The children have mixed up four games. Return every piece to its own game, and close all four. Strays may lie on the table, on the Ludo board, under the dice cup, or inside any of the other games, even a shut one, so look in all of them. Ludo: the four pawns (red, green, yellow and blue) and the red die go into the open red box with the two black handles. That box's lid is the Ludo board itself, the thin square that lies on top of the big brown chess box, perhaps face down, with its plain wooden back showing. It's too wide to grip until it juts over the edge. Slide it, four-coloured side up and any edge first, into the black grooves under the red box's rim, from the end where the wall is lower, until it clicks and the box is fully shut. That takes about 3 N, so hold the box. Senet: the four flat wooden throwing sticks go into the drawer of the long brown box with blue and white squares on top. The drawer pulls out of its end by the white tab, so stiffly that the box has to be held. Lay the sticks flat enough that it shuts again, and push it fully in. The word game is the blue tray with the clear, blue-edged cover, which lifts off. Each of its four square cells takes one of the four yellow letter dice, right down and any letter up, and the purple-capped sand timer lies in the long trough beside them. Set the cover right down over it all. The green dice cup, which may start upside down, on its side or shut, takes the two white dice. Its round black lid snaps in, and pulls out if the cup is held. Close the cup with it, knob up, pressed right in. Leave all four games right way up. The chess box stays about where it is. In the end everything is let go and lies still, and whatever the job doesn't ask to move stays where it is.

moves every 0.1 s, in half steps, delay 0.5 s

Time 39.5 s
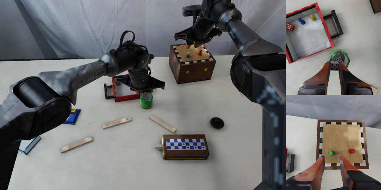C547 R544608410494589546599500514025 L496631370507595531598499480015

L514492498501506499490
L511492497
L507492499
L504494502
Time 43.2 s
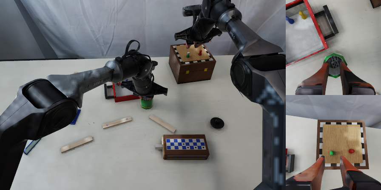C547 R544608410494589546599500514025 L499638370509594532597498476020

R494550514500482500500 L499450499
R494552508496486501500 L499456499
R500548506496492501500 L499462499
R504542504 L499468499
R505538506 L499470499
R507536504 L499470499
R507534504 L499472499
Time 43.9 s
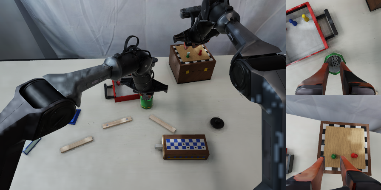C547 R542610412491588547598499521025 L499633370509594532597498476020

R507534502 L497474497
R507534502496498501500 L499476496
R507534502 L500476497
R506528500 L500482497
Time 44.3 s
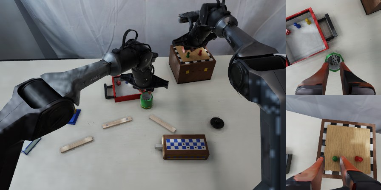C547 R541615413489588547597499524025 L499629371509594533597499476020

R507524499 L500488497
R506520497 L500492497
R506518497 L500494497
R506520497 L499492499
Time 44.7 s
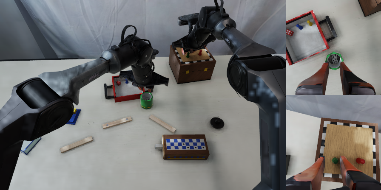C547 R541617413489588547597499525025 L499626371509594533597499476020

R506518497 L499494499
R506516497 L501494499
R504510499 L501496499
R503504500
hold
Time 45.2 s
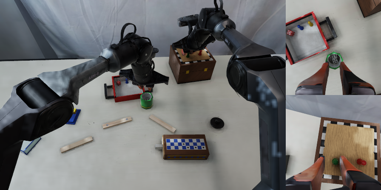C547 R541618414489588547597499525025 L499624371509594533597499476020

hold
hold
R500498500500500500475
R500500500500500500475
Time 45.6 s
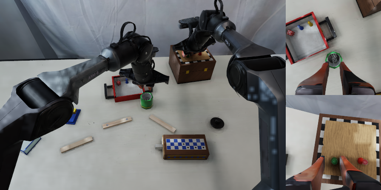C547 R542620413488588545597500525025 L499624370509594532597499476020

R500498500500500500490
R500498500500500500492
R500500500500500500492
R500500500500500500492
hold
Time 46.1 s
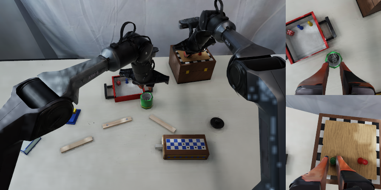C547 R542621413488589545597500525010 L499624370509594532597499476020

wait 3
L493502484498512504513
L488506467494526508513
L483510453491538511506
L483514447491542511500
L483514444493544510500
L483514444494546508500
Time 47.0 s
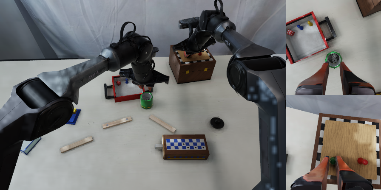C547 R542621413488589545597500525008 L499624370509594532597499475022

L483514444494546508500
L485514443496546507500
R499470496 L485514446494546505500
R497440494 L485514446496544504500
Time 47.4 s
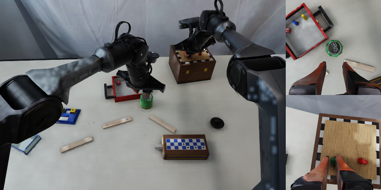C547 R542621413488589545597500525008 L496624362509596525590503457031

R499440493 L490512460497532503500
R471464484496492498492 L490512463499530501500
R443492474493484498492 L491512462499530501500
R430502470493480498492 L493512460499532501500
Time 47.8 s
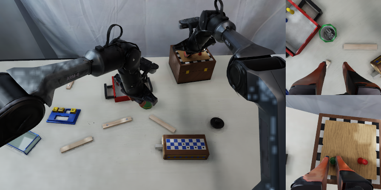C547 R542620413488588545597500525008 L491625353510598518576504435031

R416512469496476498492 L491512459496532501500
R413522469494476500492 L491512459497532500500
R413528469496476498492 L490512457497532500500
R413524472497476500492 L490512457497532500500
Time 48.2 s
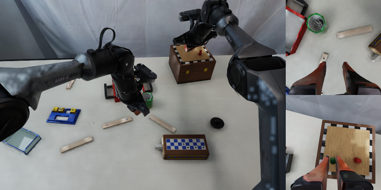C547 R541613413488588545596500527008 L489626347512598513562503421031

R413528475500476500492 L490514454497532500500
R413530475500476500492 L490514454500532500500
R414536474500476500492 L490514454500532500500
R414538474499476501492 L488512456499532499500
